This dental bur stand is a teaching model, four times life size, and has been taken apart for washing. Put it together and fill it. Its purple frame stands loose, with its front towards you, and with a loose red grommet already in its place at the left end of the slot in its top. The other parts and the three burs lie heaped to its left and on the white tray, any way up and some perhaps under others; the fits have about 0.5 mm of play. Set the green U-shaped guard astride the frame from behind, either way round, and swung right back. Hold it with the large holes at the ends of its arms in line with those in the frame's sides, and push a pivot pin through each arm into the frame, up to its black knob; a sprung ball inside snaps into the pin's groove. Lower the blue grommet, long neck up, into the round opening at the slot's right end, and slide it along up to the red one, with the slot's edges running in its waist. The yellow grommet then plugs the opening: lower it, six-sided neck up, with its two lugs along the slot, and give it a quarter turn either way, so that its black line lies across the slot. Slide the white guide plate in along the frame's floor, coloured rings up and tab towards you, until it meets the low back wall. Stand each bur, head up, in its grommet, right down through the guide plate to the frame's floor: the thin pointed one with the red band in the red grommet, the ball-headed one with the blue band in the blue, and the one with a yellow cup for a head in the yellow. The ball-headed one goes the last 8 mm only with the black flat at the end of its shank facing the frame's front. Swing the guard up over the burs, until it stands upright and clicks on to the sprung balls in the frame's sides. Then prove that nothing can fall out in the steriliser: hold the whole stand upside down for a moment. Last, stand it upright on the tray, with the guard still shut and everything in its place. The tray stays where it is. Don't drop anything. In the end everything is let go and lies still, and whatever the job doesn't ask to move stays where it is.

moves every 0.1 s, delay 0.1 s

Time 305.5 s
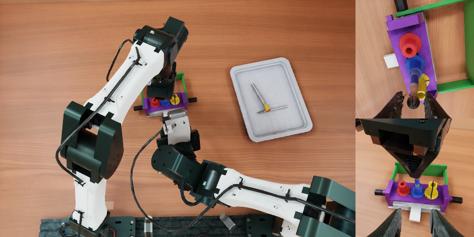C571 R490688314477541588597501525024 L484698336500600500510500599017

L500500500500500500495
L500500500500500500495
L500500500500500500495
L500500500500500500495
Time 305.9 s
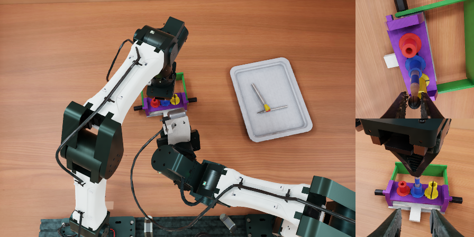C571 R490688314477541588597501525024 L484698336500600500510500599011

L500500500500500500495
L500500500500500500495
L500500500500500500508
hold
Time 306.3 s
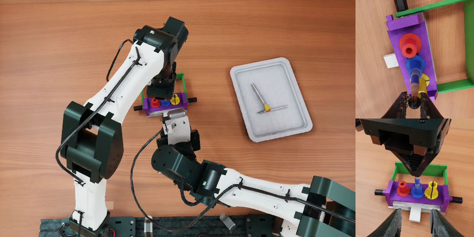C571 R490688314477541588597501525024 L484698336500600500510500599010

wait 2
L500499500
L500497500
L500497501501519500500
L500497501501539500500
L501497501501555500500
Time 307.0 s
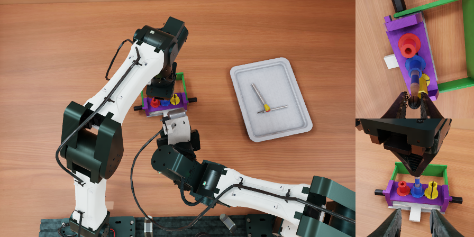C571 R490688314477541588597501525024 L484698336500600501518499598010

L501498501501563501500
L501500501501547501500
L501501501501529500500
L501501500500515500500
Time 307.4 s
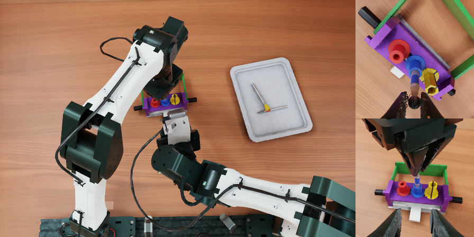C571 R490688314477541588597501525024 L484698336500600501563499577010

L500501499500507500500
L500501500500504500500
hold
hold
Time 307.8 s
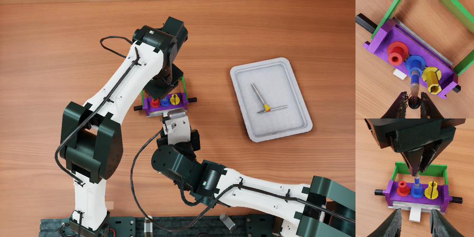C571 R490688314477541588597501525024 L484698336500600501570499571010

hold
L500500500500500500517
L500501500500499500517
L501500500500499500510
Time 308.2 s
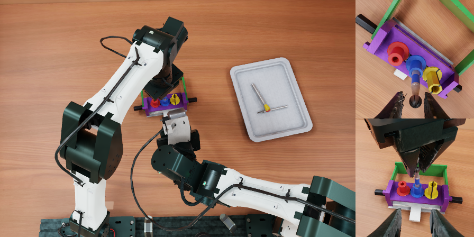C571 R490688314477541588597501525024 L484698336500600500571500571022

hold
hold
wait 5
L502500501
L503500501499500500500
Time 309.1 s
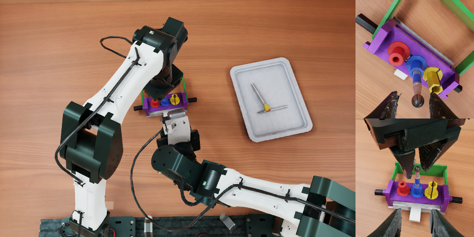C571 R490688314477541588597501525024 L484698336500600500570500571027

L503500501
L503500503
L503501503
L502501503
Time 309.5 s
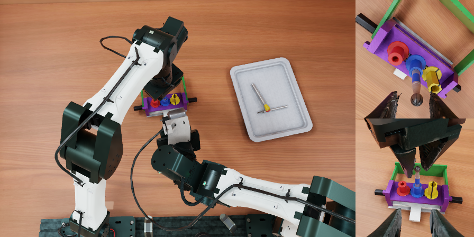C571 R490688314477541588597501525024 L484698336500600501570499571027

L502503502
L501504501
L500506500
L500505500
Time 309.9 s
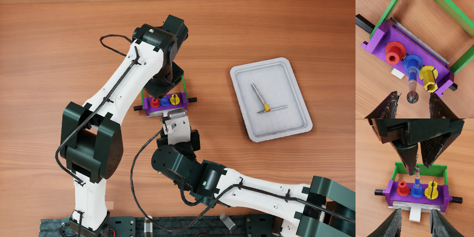C571 R490688314477541588597501525024 L485697337501600501570499571027

L500503500
hold
hold
hold
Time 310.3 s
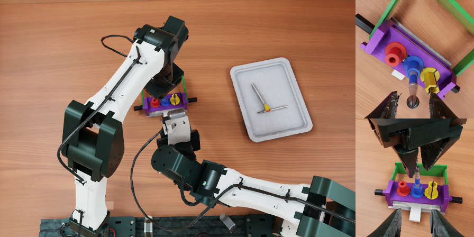C571 R490688314477541588597501525024 L485698337500600500570500571027

L500499500500500500495
L500500500500501500495
L500500500500500500495
L500500500500500500495
L500500500500500501495
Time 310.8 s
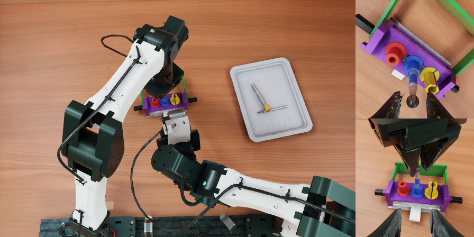C571 R490688314477541588597501525024 L485698337500600500570500571020

L500500500500500501495
L500500500500500500495
L501500499500500500495
L501500499500500500495
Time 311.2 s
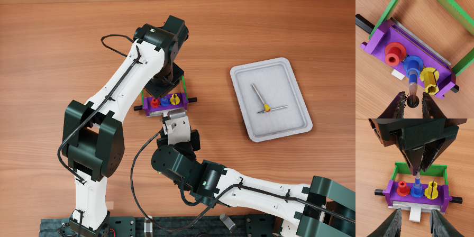C571 R490688314477541588597501525024 L485698337500600500570500571013

L500500499500500500495
L500500499500500500495
L500500499500500500495
L500500499500500500495
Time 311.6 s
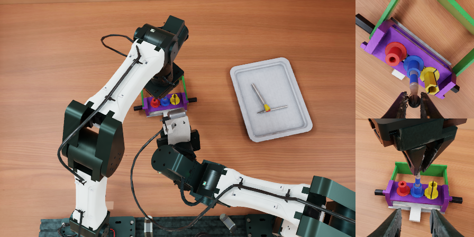C571 R490688314477541588597501525024 L485698337500600500570500571010

L500500499500500500508
hold
hold
hold
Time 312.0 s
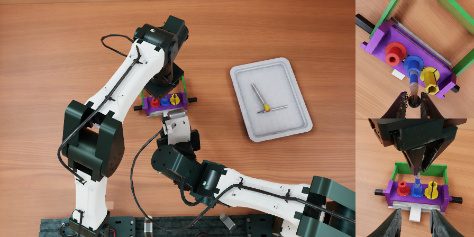C571 R490688314477541588597501525024 L485698337500600500570500571010

L500499499
L500498499
L500498499500524500500
L500498500501547500500
L500498500501566500500
L500498500501577501500
L499499499500559501500
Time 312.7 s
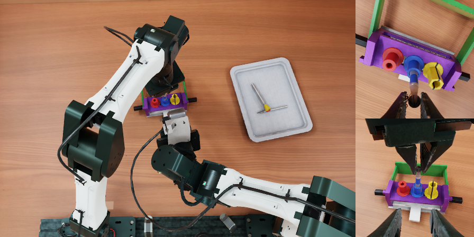C571 R490688314477541588597501525024 L485698337500600500592500539010

L499501500500538501500
L499501500500520500500
L499501500500511500500
L499501499500506501500
